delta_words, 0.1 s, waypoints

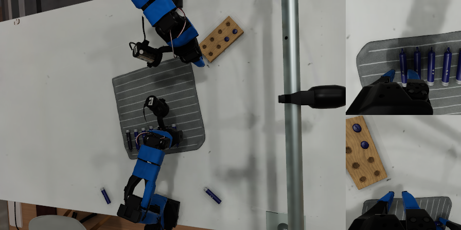R -135 584 93, 21 92 -33, 34 -38 -86, 14. L -228 643 -102, 0 100 -2, -99 -1 -10, 23. Camera 665, -34 94 -7, 94 34 0

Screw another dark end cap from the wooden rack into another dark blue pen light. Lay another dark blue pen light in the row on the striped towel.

R right 4 down 1 away 3 ccw 3 tipleft 1 close 1 L up 15 away 4 tipaway 1 cw 7 open 2
